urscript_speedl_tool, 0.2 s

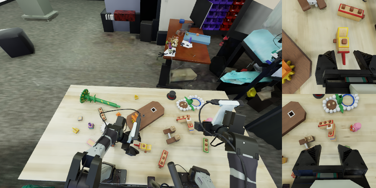R 366 624 288, 2 77 64, 100 -1 -2, 51. L 6 805 221, 70 70 -12, -17 -1 -99, 58. Camera 865, 2 78 63, 100 -2 0

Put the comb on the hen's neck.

speedl(in_tool([0.000, 0.000, 0.000, 0.00, 0.00, 0.00]), a=5) # right
rq_move(118) # right
speedl(in_tool([0.000, 0.000, 0.000, 0.00, 0.00, 0.00]), a=5) # left
rq_move(105) # left
